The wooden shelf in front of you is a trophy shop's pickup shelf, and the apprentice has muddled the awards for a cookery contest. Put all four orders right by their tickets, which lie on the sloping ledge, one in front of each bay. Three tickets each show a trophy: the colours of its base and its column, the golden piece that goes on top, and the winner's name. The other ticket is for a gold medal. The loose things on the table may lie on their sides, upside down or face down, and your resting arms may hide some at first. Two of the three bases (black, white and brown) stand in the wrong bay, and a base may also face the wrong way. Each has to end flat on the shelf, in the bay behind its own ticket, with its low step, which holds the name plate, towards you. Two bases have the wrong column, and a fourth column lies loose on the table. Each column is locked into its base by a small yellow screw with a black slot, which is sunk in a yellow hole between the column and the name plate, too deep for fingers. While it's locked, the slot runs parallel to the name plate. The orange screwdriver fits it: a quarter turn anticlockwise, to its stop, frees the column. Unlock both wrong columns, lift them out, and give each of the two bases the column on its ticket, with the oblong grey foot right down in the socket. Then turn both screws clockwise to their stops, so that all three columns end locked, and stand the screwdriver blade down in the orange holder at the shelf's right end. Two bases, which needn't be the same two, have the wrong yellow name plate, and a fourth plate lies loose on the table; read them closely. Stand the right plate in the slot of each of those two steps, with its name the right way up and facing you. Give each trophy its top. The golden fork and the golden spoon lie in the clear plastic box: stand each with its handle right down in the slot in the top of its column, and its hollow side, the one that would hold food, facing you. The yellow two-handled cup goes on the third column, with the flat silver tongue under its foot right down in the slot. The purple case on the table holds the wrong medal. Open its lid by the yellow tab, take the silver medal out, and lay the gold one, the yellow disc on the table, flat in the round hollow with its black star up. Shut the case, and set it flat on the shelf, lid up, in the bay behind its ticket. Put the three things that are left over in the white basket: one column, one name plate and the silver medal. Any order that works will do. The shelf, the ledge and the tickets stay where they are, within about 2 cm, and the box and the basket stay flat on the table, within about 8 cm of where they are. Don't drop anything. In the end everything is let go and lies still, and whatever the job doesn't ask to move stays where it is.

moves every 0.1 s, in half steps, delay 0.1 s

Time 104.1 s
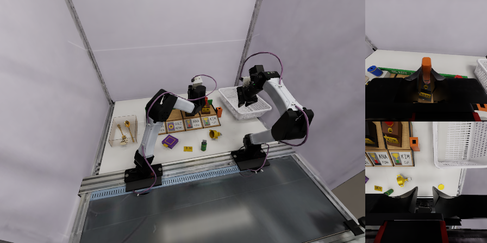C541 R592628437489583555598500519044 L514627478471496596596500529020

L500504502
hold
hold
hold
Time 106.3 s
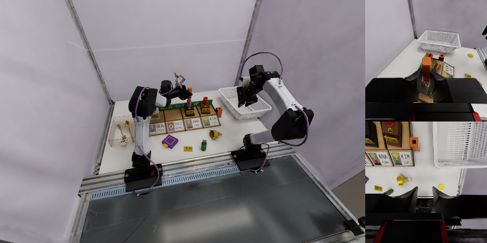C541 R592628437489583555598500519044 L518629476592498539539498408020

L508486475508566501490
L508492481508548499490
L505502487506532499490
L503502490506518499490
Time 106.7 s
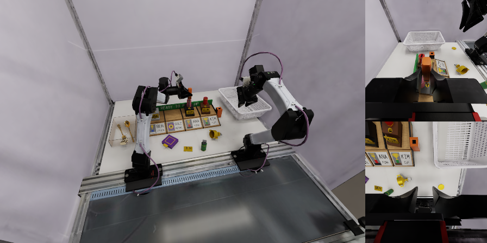C541 R592628437489583555598500519044 L519630475599497516516499401020

L504498496504508500490
L502486500506504499490
L502482502506500499490
L500482504
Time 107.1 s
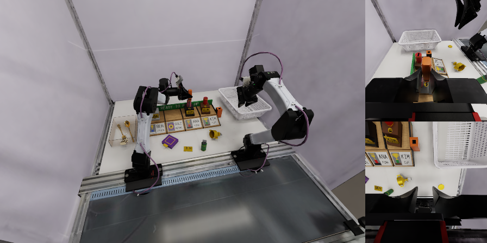C541 R592628437489583555598500519044 L519632473599497510510498400020

L500482504506500499490
L500482504
L500486504
L500492502
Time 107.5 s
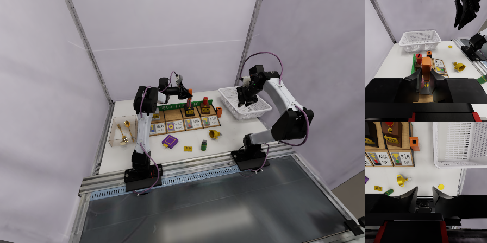C541 R592628437489583555598500519044 L519631474600497509509500400020

hold
hold
hold
hold
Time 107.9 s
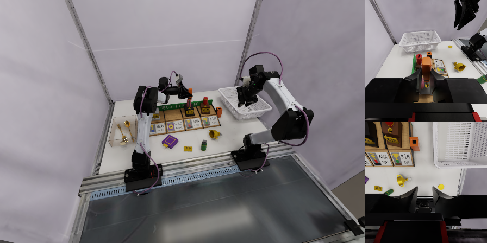C541 R592628437489583555598500519044 L519630474600497509509501400020

L500500498500502498490
L500500496500506498490
L498500496502506498490
L498504496502508498490
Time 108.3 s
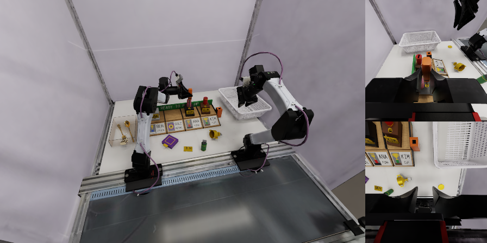C541 R592628437489583555598500519044 L519629473600496507507502400020

L498514498500506498490
L498520500498506498490
L500526502496504498490
L500530504494502499490
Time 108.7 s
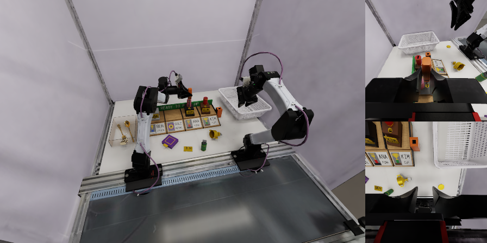C541 R592628437489583555598500519044 L519630473600495504504503400020

L500524504
L500520504
L500516502
L500516502
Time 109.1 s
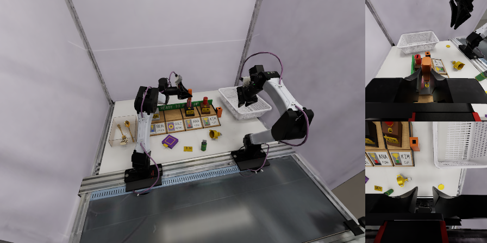C541 R592628437489583555598500519044 L519631473600495504504502400020

L500516502
L500516502
L500512502
L498506502
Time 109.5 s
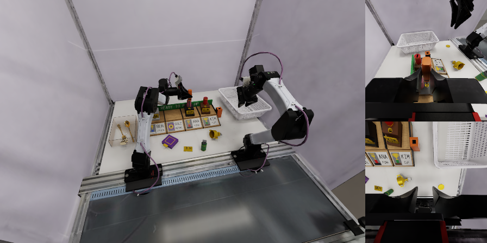C541 R592628437489583555598500519044 L519632473600495504504501400020

hold
hold
hold
hold
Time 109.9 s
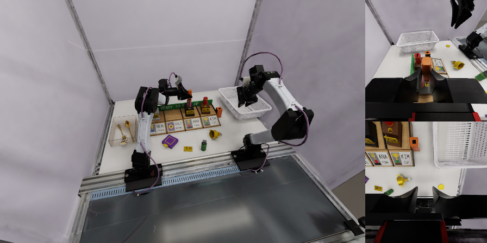C541 R592628437489583555598500519044 L518632473600495504504500400020

hold
L502506500
L502510500502500500490
L502516500
L500522500
L500518498
L500514498
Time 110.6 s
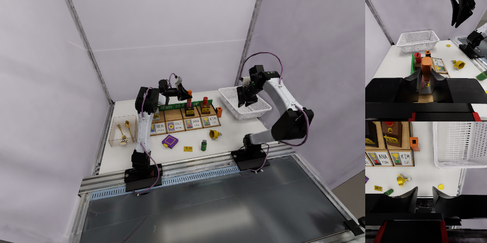C541 R592628437489583555598500519044 L518634474600495504504501400020

L500510498
L500510498
L500510498
L500510498
L500510498
L500510498
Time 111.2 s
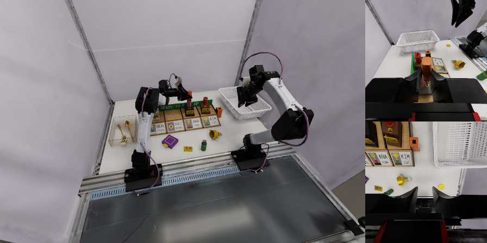C541 R592628437489583555598500519044 L518634474600495504504502400020

L500508498
L500506498
L500504500
L500504500
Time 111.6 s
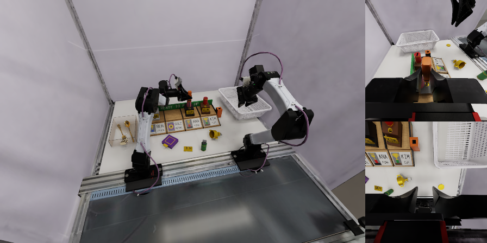C541 R592628437489583555598500519044 L518635473600494504504502400020

L500504500
L502504500
L500504500
L500504500
L500504500
L500504500
L500504500
L500504500
L500504500
L500504500
L500504500
L502504504496492500490
L503502510498484500490
L503502512498478500490
L501502514500474500490
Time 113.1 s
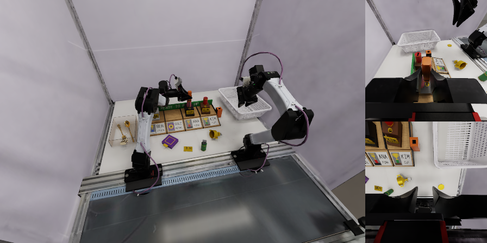C541 R592628437489583555598500519044 L518635473600494507507502400020

L502502516500470500490
L500502516500466498490
L498500520498458498490
L496500522498452498490
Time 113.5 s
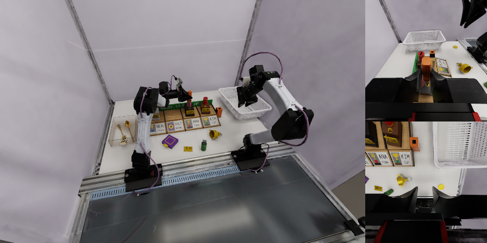C541 R592628437489583555598500519044 L518635474598494520520502402020

L492502523498446498490
L488502525498442498490
L485502528498434498490
L483502528498430498490
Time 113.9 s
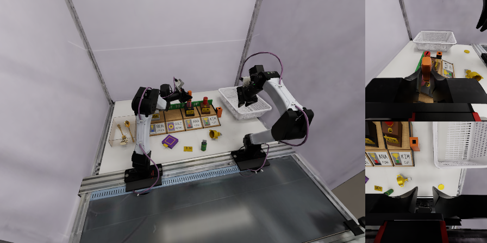C541 R592628437489583555598500519044 L518635475591494542542502409020

L476502526498422498490
L471502529498418498490
L467504527496412496490
L462504526496410496490
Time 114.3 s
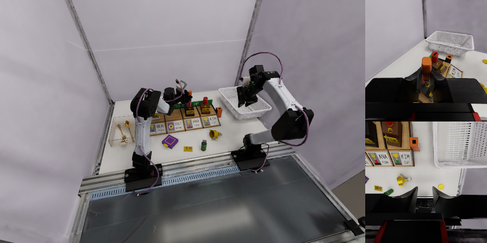C541 R592628437489583555598500519044 L518635476573494568568501427020

L460504522496410496490
L457506516496410498490
L457506512496412498490
L457506508496412498490
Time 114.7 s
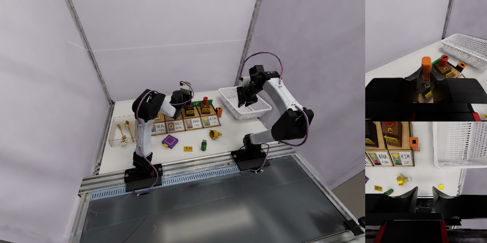C541 R592628437489583555598500519044 L516635477539494592592501461020

L461506508496418498490
L469508509496422496490
L473508507496428498490
L476508504498434498490
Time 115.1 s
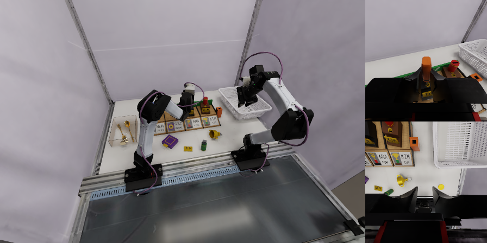C541 R592628437489583555598500519044 L514635477509494599600501491020

L480508502498442498490
L484506502498448498490
L488506501498454496490
L492506501498460496490
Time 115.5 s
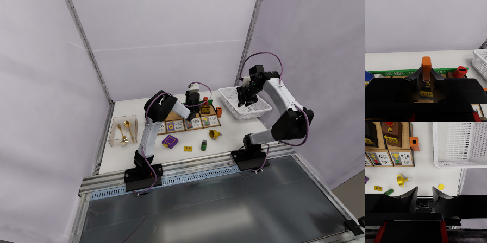C541 R592628437489583555598500519044 L513635477483494598599501517020

L492506501498464498490
L494506499498470498490
L498506500498474498490
L502506502500478498490
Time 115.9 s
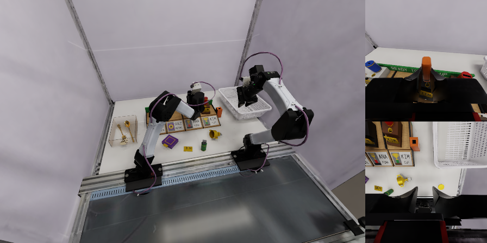C541 R592628437489583555598500519044 L513635477468494594595500532020

L504506504500484498490
L504506504500490498490
L504504502
L504504504
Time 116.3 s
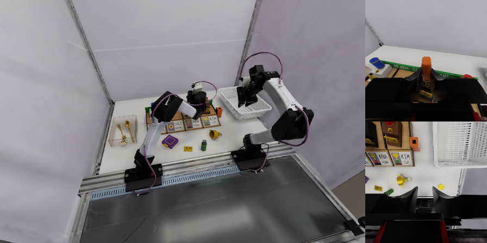C541 R592628437489583555598500519044 L512635477461494592592500539020

L504504504
L504504504
L504504504
L506504503
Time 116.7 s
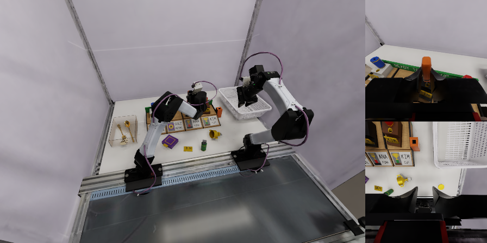C541 R592628437489583555598500519044 L512635477459495591591500541020

L506504503
L506504503
L506504501
L504504502
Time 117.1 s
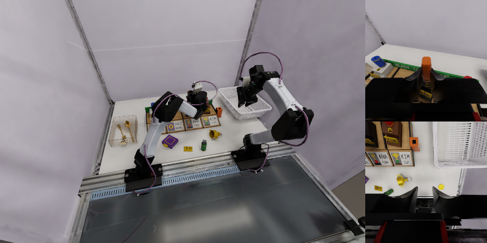C541 R592628437489583555598500519044 L512635477458495591591499542020

L504504504500506500490
L503504506500510500490
L503502506500512502490
L503502506500514500490
L502502504500516500490
L500502502500516500490
L500500502502516500490
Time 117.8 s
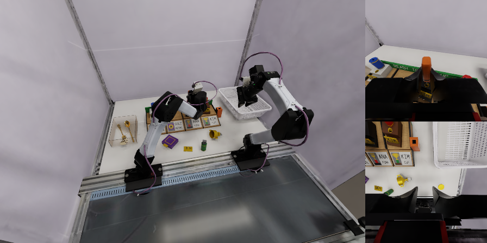C541 R592628437489583555598500519044 L513635477461494592592500539020

L500500502502516498490
L500500502502516498490
L500500502500516498490
L498500502500516498490
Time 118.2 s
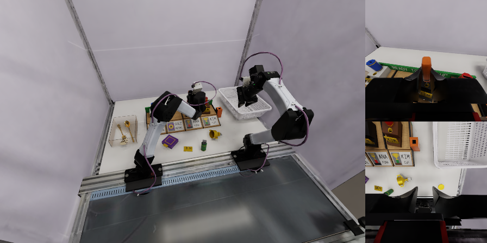C541 R592628437489583555598500519044 L513635478467494594594501533020

L498500502500516498490
L498498502502516498490
L498498502502516498490
L498492502502514498490
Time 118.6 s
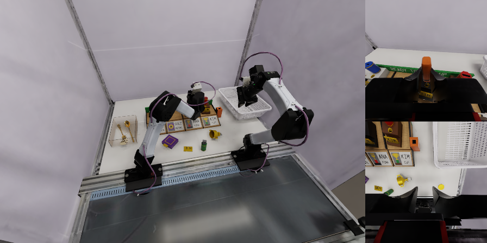C541 R592628437489583555598500519044 L513635478471494595596501529020

L496490502500512498490
L496480500500508498490
L494470501500506498490
L496456496502506496490
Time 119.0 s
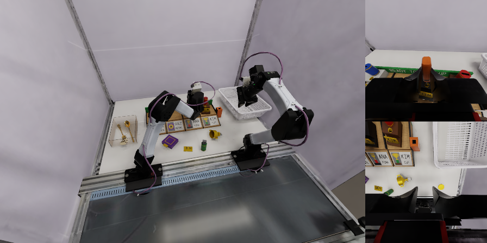C541 R592628437489583555598500519044 L514635478474495596597502526020

L497442492502506496490
L497442492504504496490
L497442492505502493490
L495442492509500491490
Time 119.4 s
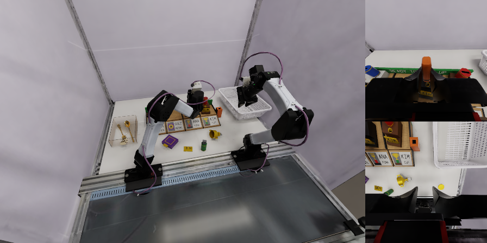C541 R592628437489583555598500519044 L514635478476497597597505524020

L495442492509500491490
L495442492509500491490
L495442492509500491490
L495444494511500491490
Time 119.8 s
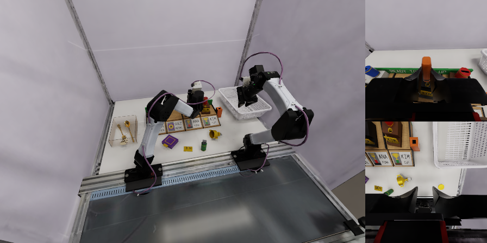C541 R592628437489583555598500519044 L514635478477498597597506523020

L495444494511500489490
L496452496511498489490
L498468498509498491490
L500486502508500495490
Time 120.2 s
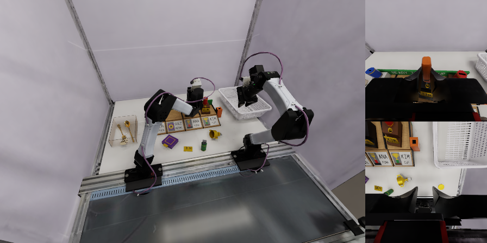C541 R592628437489583555598500519044 L513629477477496597597503523020

L502496504
L502500504
L504504502
L502510502
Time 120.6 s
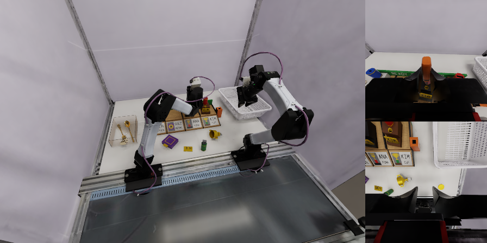C541 R592628437489583555598500519044 L513626477477494597597500523020

L502512502
L502514502
L502514502
L502514502
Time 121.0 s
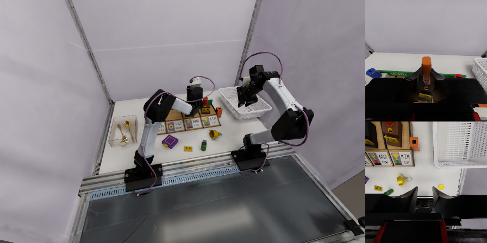C541 R592628437489583555598500519044 L513626477477493597597499523020

L502514502
L502512502
L500508500
hold
hold
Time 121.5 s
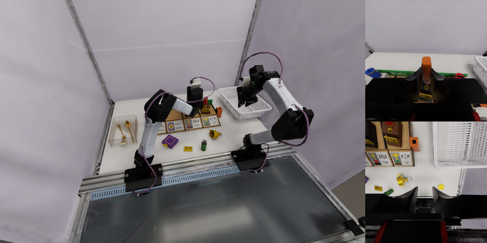C541 R592628437489583555598500519044 L514627477477494597597500523020

hold
R534502497500518500500 L542496502500526502490
R565502492500534500500 L587490502500554502490
R601500488500554500500 L625482500500580504490
R615500483502562500500 L644474498500594502490
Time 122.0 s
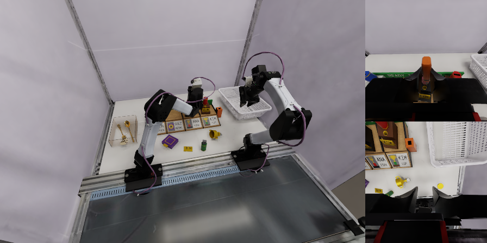C541 R600628437497582557600500504044 L520628478491494599600502509020

R603502480500554500500 L658462489502604500490
R588504479498548500500 L667448482504610496490
R559506484498532500500 L673444477505614491490
R541506490498522500500 L669452478505614489490
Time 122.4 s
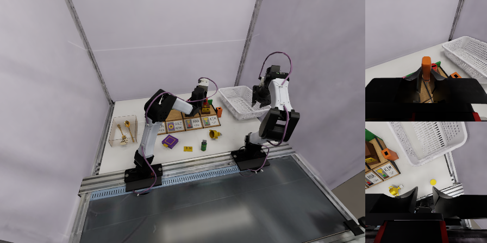C541 R615627434513582556597500477044 L539628477533497594594505468020

R522506494498512500500 L657484481499608492490
R512504497 L649520479496604498490
R506504499 L629526481494590501490
R504504500 L609514483496578498490
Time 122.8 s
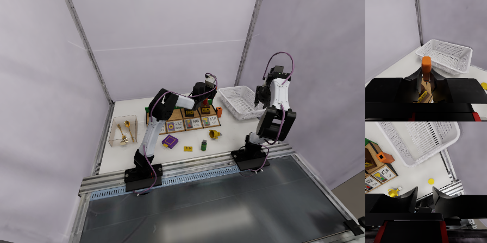C541 R618628434516582554596500471044 L562627477572495569569502428020

R504504500 L575498487500558496490
R504502500 L551486491503542494490
R504502500 L525500493503526494490
L512516499500514496490
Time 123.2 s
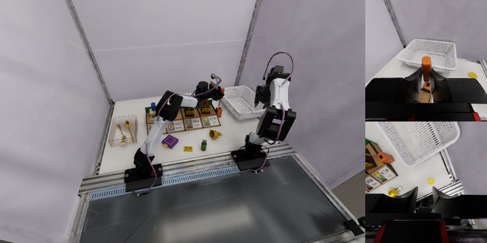C541 R618628434516582554596500471044 L574631476588496547547502412020

L504512500500508496490
L500496504501504494490
L498480504503502492490
L496476504503502492490
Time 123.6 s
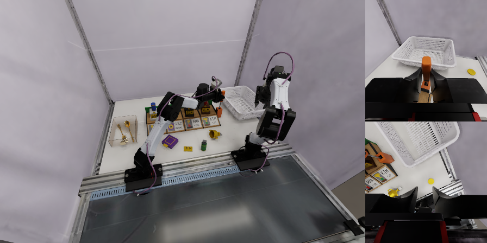C541 R618628434516583554596500471044 L575636476590498543543501410020

L497478506503500492490
L496476504503500492490
L497478506503500494490
L498484504
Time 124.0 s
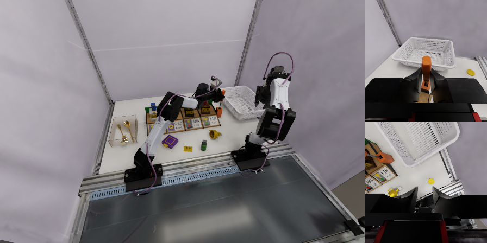C541 R618628433516583554596500471044 L575634476590496543543500410020

L498488502
L500492500
L502492500
L502494500
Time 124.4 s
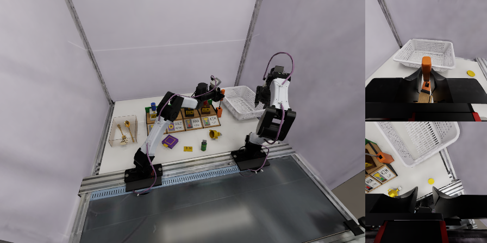C541 R618628433516583554596500471044 L574633476590495543543500410020

L502496500
hold
hold
hold
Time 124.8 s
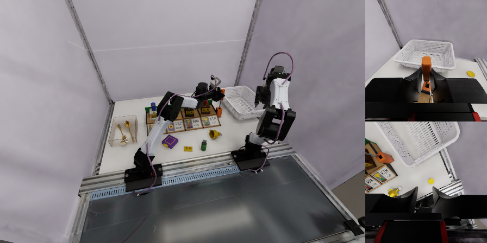C541 R618628433516583554596500471044 L575632476590494543543500410020

L504504498
L506506495
L504512496
L504516496
L504522496502500500490
L504528496
L504538496
L502548496
L501556494
